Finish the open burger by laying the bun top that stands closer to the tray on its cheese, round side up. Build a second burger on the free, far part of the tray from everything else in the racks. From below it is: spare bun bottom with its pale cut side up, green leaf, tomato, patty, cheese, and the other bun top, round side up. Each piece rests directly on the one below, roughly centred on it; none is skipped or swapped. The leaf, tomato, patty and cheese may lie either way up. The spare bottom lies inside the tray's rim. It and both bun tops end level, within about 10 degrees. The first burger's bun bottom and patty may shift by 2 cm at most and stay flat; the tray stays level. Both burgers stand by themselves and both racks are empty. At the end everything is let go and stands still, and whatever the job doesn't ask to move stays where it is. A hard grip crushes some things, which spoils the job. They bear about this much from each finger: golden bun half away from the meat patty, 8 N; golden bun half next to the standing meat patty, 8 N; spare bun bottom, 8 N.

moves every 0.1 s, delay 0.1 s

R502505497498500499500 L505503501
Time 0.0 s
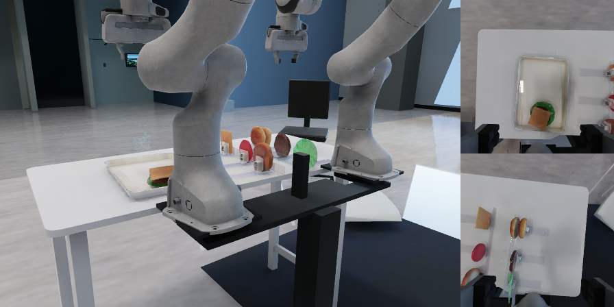C514 R554498598502600502579498561079e625429502 L431497513499600502582499557077e501428414

R503510493496500499500 L510507502499500499500
R507523485491499497500 L525516504498500499500
R509533480487499496500 L535522506497501498500
R513545474483499495500 L547529508496501498500
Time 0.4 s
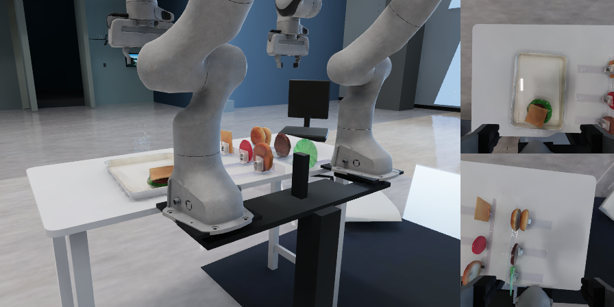C514 R556504594505600493579500562078e624428504 L438501514501600500583500556077e501429414

R514549472481499495500 L550532510496501497500
R515552469481499494460 L553534510496501498500
R514551470482499494460 L553535511496500497500
R513551470482499495467 L553534511496500497500
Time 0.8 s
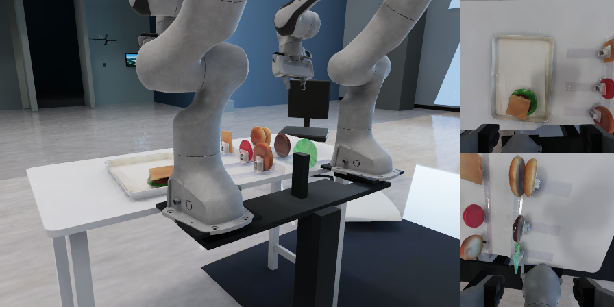C514 R563525581514593467578510561052e620425512 L459514517504600493584500554077e499428414

R514551470482499495489 L552534511496501497500
R513548472485500496508 L552534511496501498500
R512544473487500496500 L553534511496500498500
R509532480491500498500 L553534511497500497460
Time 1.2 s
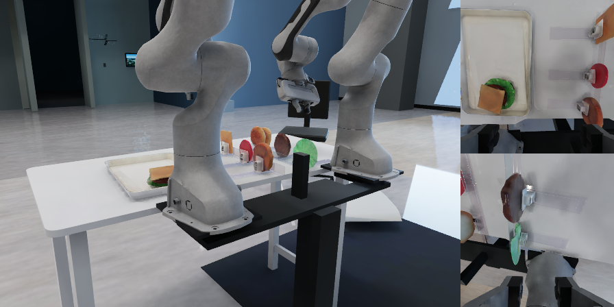C514 R569545568521581445579519559029e610421526 L481528521508599487585501553077e495424422

R507523486494499498500 L553533511497500497460
R503512492 L553533511496501497473
R503508493 L554534511496501498495
R501504497 L550533512496500498511
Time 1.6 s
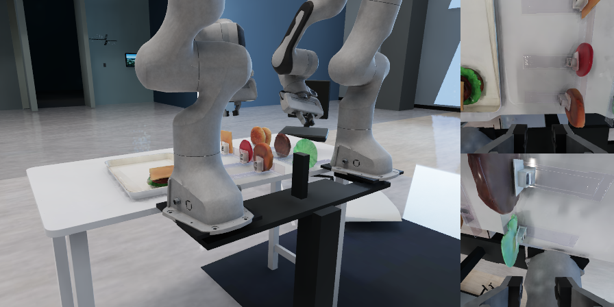C514 R572554562524576440579521558029e604420534 L503542524511598481585501552030e491421438

L545532510497500498500
L533524508
L524517506499500499500
L513509503
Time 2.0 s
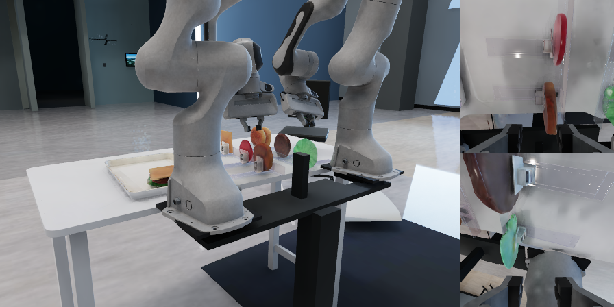C514 R572554562524576440579521558029e604420534 L519554527514596477586500552033e488421458

L509507503
L504504502
L502502501
hold
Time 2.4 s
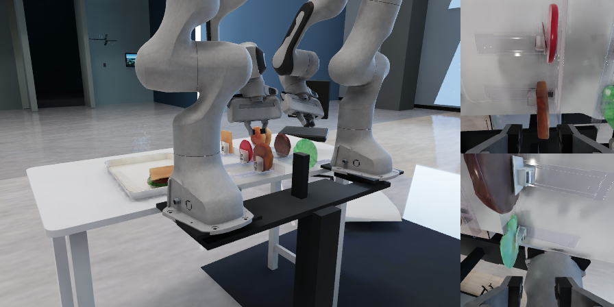C514 R572554562524576440579521558029e604420534 L522556528514596476586500552033e488422463

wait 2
L502505499
L504511498
L506522495500499499500
L507528494
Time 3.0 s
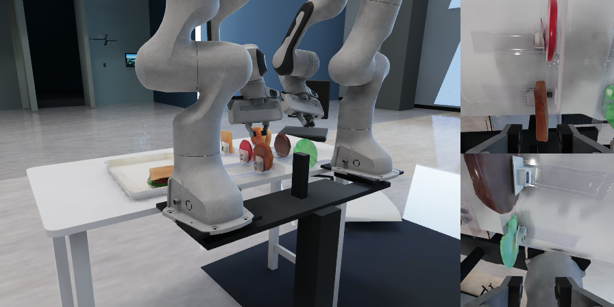C514 R572554562524576440579521558029e604420534 L523559527514596476585500552033e487423466

L505524494
L504517497
L501508499501500500488
L500506499500500500488
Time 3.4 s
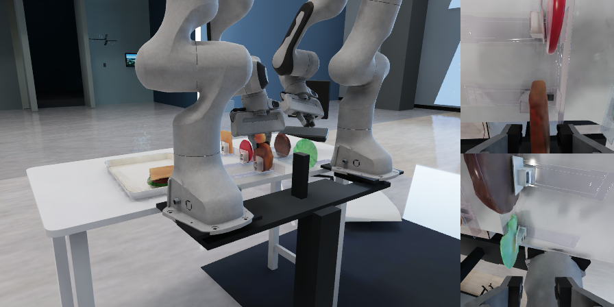C514 R572554562524576440579521558029e604420534 L525567525515596477585500552029e486425474

L499504499500500500488
L500502500
L500501500500499500495
hold
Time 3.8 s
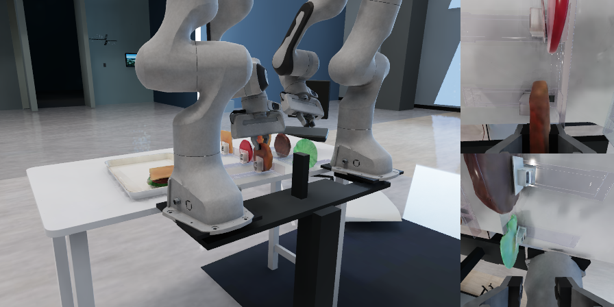C514 R572554562524576440579521558029e604420534 L525568525515596477585499553011e486426476

hold
hold
L500493500
L500486500
L500466500
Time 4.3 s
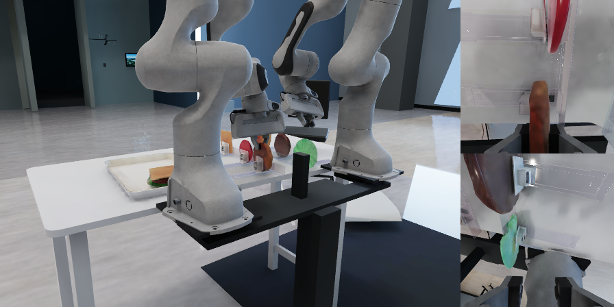C514 R572554562524576440579521558029e604420534 L525567525515596477585499553012e486425473

L500451499
R496502497 L490453499502500498500
R492504494 L482464500504500496500
R483508487 L459490502508499492500
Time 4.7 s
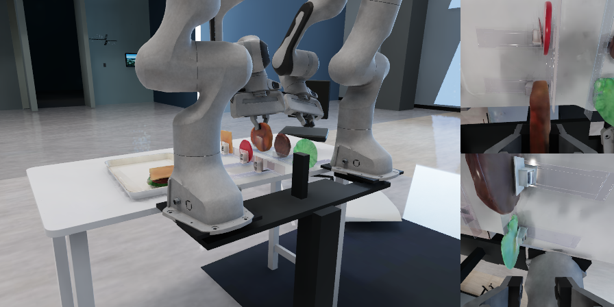C514 R571555561524576440579521558029e603420535 L524550526516596479585497553012e490421454

R477511483 L444502504512498489500
R477511483 L433509505515498487500
R482508487 L434508504515499486500
R489504493 L436504507514498486500
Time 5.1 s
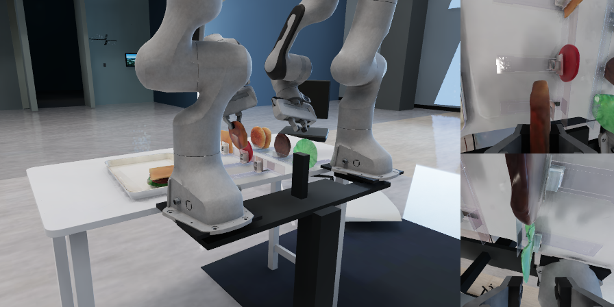C514 R563559555524576440579521558029e598420538 L500550528531595497581475552012e487420447

R493503495 L434504507514498487500
R497502498 L434505507513499488500
R499501499 L434504508513499487500
L434504510513499487500
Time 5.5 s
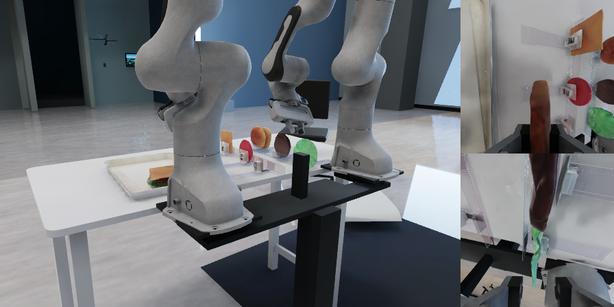C514 R561560553524576440579521558029e596421539 L473552530547587516573451547012e479420452

L434506510513499488500
L438511508512499489500
L441514509512499489500
L456516507509499492500
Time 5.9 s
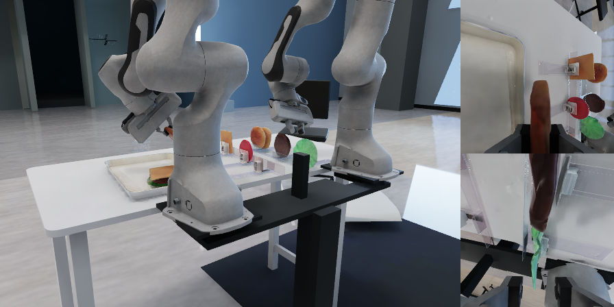C514 R560560553524576440579521558029e596421539 L446556533560574531563433539012e466423465

L469516506506500495500
L488511505503500498500
L493507504
L497503501
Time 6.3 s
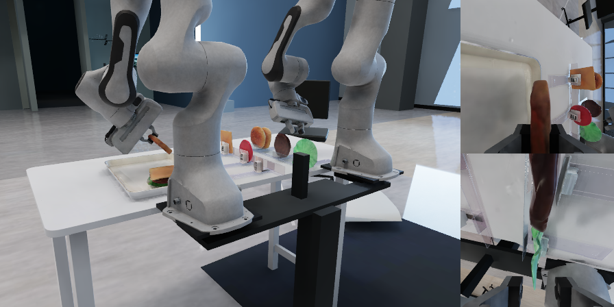C514 R560560553524576440579521558029e596421539 L434562534564568537558426534012e455429474

hold
hold
hold
hold
